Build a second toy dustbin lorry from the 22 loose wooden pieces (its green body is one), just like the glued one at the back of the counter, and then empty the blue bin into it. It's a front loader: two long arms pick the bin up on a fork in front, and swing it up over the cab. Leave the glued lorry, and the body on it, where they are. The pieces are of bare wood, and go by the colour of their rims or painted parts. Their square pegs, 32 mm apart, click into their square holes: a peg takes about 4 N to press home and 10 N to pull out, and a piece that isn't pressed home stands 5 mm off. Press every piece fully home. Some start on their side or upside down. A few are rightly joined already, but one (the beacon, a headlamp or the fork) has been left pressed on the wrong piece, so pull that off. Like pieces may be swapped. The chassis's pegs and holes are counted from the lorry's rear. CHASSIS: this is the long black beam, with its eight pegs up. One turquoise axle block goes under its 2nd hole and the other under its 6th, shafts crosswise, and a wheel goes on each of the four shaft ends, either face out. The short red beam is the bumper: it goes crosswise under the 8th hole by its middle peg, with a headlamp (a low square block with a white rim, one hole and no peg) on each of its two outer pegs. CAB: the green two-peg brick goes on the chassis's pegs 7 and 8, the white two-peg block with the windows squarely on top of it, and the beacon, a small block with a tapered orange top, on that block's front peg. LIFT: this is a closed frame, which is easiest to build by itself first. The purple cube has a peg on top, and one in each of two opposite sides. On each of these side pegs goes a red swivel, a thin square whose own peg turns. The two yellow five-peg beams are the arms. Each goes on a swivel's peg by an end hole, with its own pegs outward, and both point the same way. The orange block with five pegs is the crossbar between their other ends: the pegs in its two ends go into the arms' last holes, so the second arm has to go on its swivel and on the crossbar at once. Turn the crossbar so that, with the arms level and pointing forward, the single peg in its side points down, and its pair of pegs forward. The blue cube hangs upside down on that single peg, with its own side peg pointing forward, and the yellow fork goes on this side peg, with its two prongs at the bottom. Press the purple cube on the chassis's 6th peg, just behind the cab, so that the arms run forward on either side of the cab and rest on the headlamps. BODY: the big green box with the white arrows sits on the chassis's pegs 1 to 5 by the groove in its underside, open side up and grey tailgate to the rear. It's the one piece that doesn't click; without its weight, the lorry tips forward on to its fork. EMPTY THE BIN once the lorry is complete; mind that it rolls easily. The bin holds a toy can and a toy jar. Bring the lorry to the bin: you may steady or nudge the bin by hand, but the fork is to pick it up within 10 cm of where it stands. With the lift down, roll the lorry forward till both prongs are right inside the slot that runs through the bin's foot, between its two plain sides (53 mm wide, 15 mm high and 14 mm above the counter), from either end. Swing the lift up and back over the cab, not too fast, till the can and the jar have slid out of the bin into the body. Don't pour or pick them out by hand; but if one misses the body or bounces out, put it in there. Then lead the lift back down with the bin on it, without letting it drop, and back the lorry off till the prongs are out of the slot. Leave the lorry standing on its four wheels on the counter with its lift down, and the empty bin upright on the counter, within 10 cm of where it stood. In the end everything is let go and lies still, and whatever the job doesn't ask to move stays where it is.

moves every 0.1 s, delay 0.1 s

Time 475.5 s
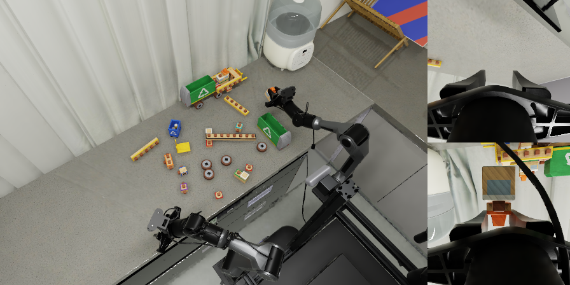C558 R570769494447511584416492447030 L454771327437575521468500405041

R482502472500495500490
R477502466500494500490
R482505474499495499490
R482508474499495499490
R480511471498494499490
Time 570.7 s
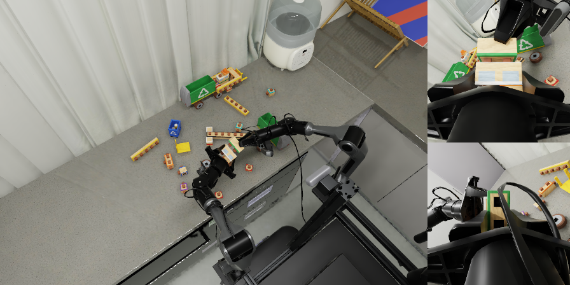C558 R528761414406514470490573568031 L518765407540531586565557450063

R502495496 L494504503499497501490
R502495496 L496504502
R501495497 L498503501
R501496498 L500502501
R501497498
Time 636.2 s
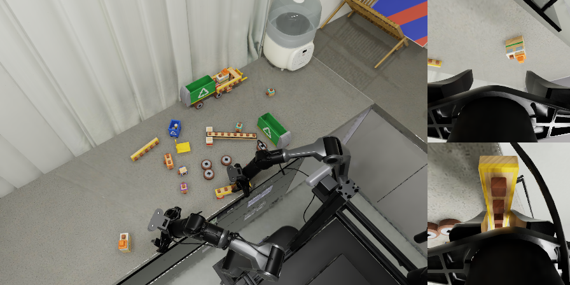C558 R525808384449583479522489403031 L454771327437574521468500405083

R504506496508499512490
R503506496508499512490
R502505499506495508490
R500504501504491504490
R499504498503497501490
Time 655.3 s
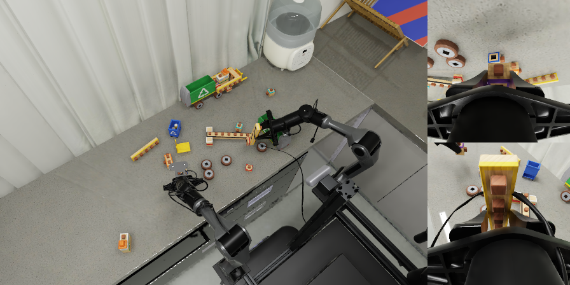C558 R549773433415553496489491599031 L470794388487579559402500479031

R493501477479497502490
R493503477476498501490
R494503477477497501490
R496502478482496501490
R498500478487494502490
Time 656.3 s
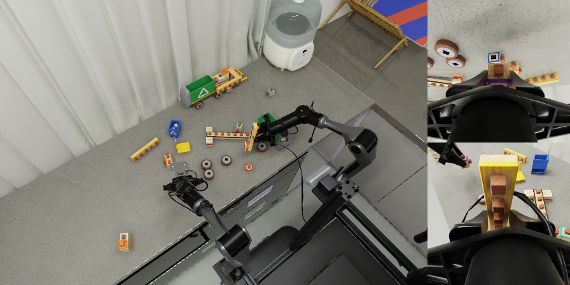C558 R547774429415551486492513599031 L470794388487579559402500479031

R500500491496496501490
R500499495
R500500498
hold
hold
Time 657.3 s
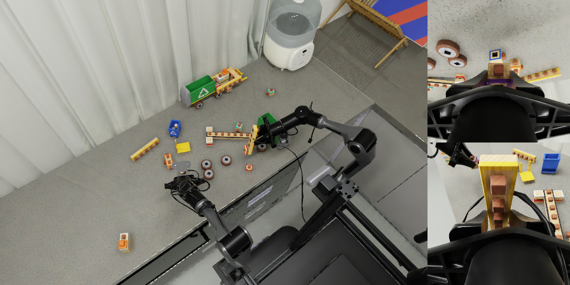C558 R547774426415549482488516598031 L472792389483577562402491485031

L512490509501515521490
L513490510501515521490
L513490511502516521490
L514490512502516521490
L515490513502516521490
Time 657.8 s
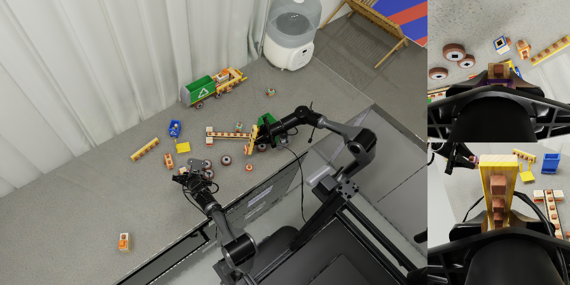C558 R547774426415549482488516598031 L480789393479570568408463510031

L516490514503516521490
L516490515503517521490
L517490516504517522490
L518490517504517522490
L518489517505517521490
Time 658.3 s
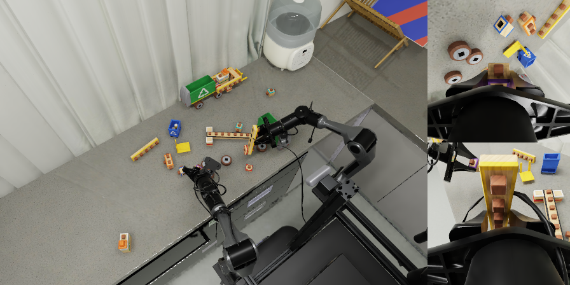C558 R547774426415549482488516598031 L489787398479563575424441529031

L519489518505517521490
L520489518505518521490
L522489518506517520490
L522489519507517520490
L522489519507517520490
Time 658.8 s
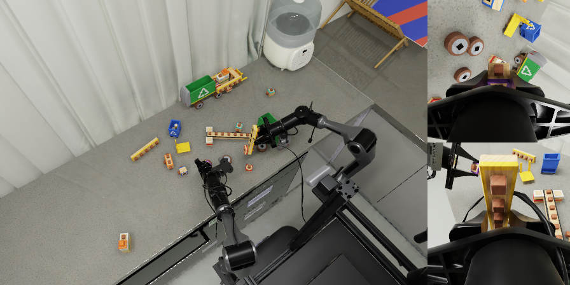C558 R547774426415549482488516598031 L497785403484556581447426541031

L522490519507517519490
L523492520507517519490
L525494520508518519490
L527494521508518519490
L528493521508519519490
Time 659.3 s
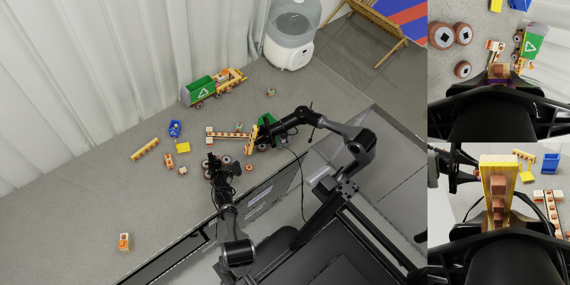C558 R547774426415549482488516598031 L506783409491548588477414544031

L529493521509519519490
L529494520510519518490
L530495520510519518490
L530495518510518517490
L522495514508514512490
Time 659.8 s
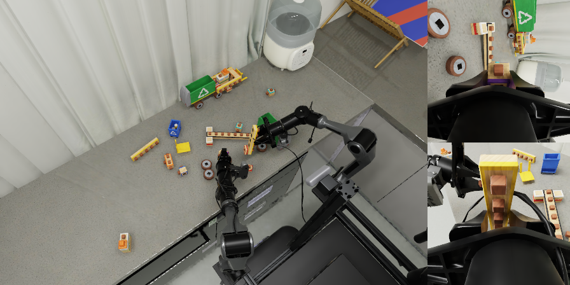C558 R547774426415549482488516598031 L517784416502540592509409539031

L520494512508512510490
L519495512508512509490
L519494512508512509490
L515493510507510507490
L513493509507509506490
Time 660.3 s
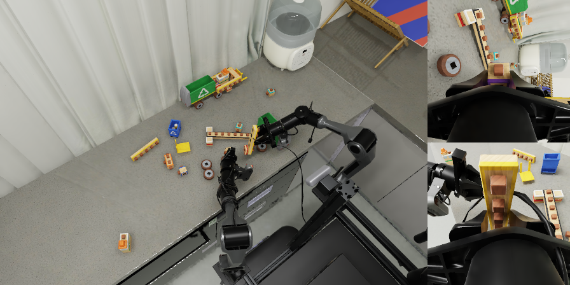C558 R547774426415549482488516598031 L522786419511537592527409533031

L512493508507509506490
L511494508508509506490
L510494508508508506490
L509495508507508506490
L507494507506506504490
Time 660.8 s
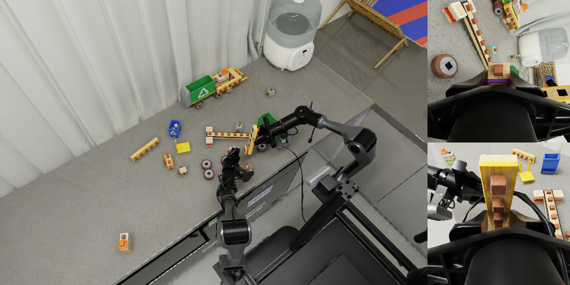C558 R547774426415549482488516598031 L526787420517534592537411526031

L505492505505504502490
L503490505505503500490
L502489504505502499490
L502489504505502499490
L502489504505502499490
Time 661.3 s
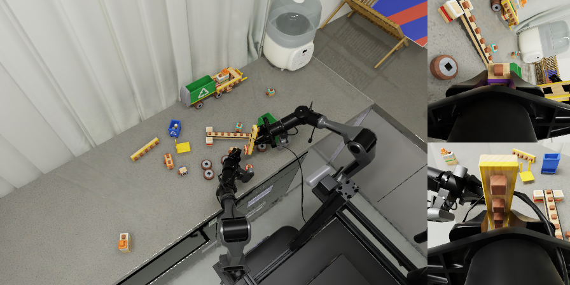C558 R547774426415549482488516598031 L526788421518533592540412524031

L502491504504501499490
L501493503
L500496502
L500498501
hold
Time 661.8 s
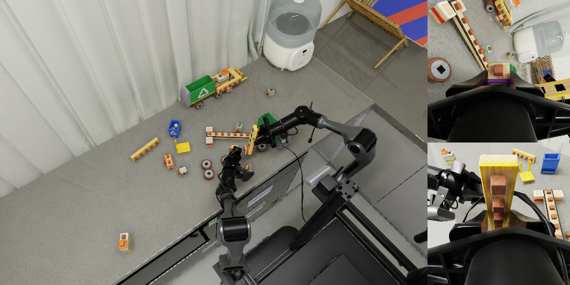C558 R547774426415549482488516598031 L527786422520530593540411521031

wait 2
L504501500500500498490
L507503500500499497490
L510503501499499497490
L510504500499499497490
L509505499
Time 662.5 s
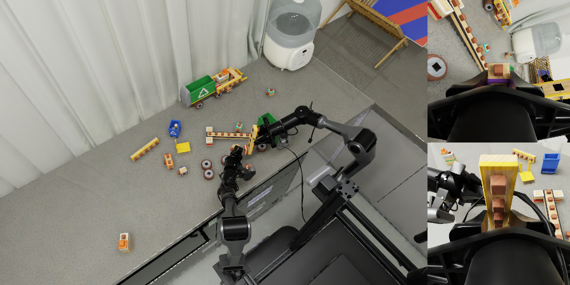C558 R547774426415549482488516598031 L529785423520529594536409520031

L509505499
L509505499
L507506498
L504506498
L502506498
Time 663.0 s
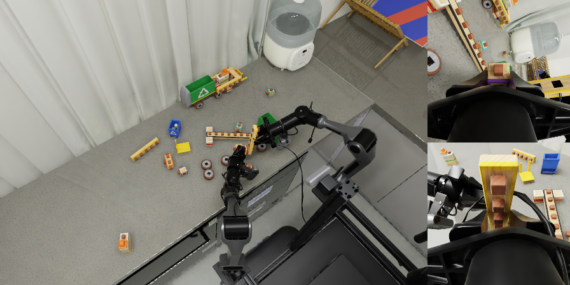C558 R547774427415549482488516598031 L532785423519528594535409520031

L502506498
L502506497
L502506497
L502505498
L502505498
L501504498
L501503498
L501502499
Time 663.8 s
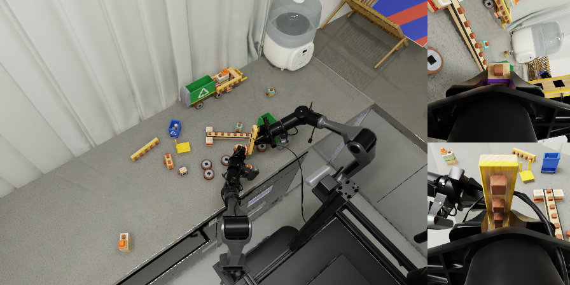C558 R547774426415550482489516598031 L532787423519530594535409522031

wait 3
L501498499
L501496497
L502495496
L502493496
L501491496
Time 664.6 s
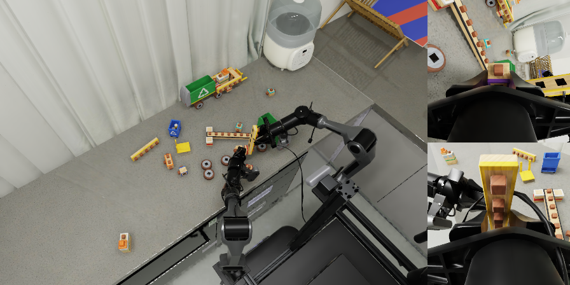C558 R547774426415550481488517598031 L532787422519531593536410523031

L501490496
L501490496
L501491496
L500493497
L500493498
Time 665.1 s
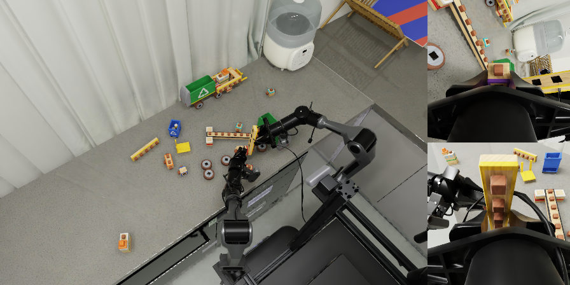C558 R547774426415549481488517598031 L533785420519532593536410523031

R500499502 L500494500502504494490
R500499503 L500495501502508490490
R500500503 L500496502502511486490
R500500503 L502497502502512484490
R500500503 L502496503503512484490
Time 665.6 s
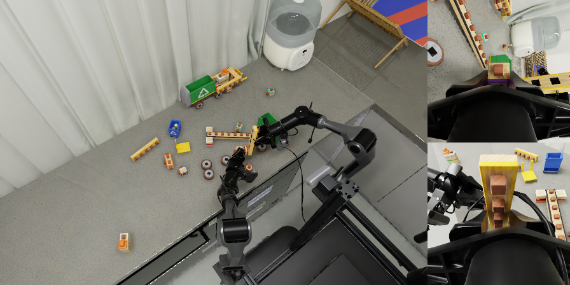C558 R547774425415549480487517598031 L532786420530529591527406520031

R500500503 L502496503503512484490
R501500502 L502495503503512484490
L503495503502512484490
L504494502498508488490
L504493501494504492490
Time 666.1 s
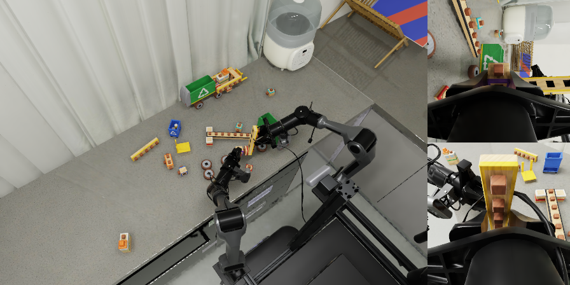C558 R547774426415550481487517598031 L532787421547521586511402518031

L504495502503503496490
L502496503514502498490
L501497504511501499490
L500498505502499498490
R499499498 L499498503497499496490
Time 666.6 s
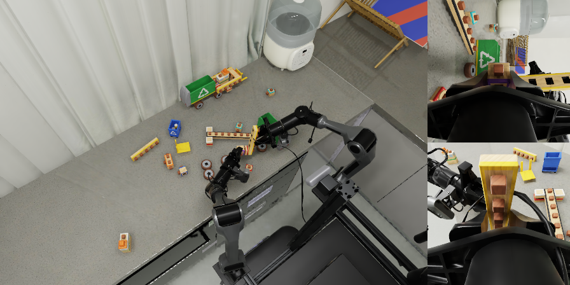C558 R547774426415550481488517598031 L534788422550516585510401513031

R499499498 L499498502497499497490
R500499498 L500498501
R500499498 L500498501
R500499498 L500497501
L500497501
